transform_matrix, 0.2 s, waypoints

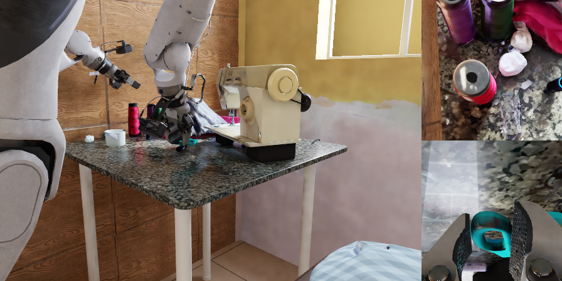R 328 -151 57, 27 9 -96, -6 100 8, 25. L 457 243 192, 80 -12 -59, -15 -99 -1, 121. Camera -308 -807 250, 74 64 -20, 65 -76 0
right matrix: -0.960 -0.063 0.273 0.328 -0.040 0.995 0.091 -0.151 -0.278 0.077 -0.958 0.057; gripper: 0.025
left matrix: 0.585 -0.154 0.796 0.457 -0.101 -0.988 -0.117 0.243 0.805 -0.012 -0.593 0.192; gripper: 0.121

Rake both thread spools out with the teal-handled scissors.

right matrix: -0.929 0.211 0.305 0.362 0.226 0.974 0.013 -0.145 -0.294 0.080 -0.952 0.055; gripper: 0.000
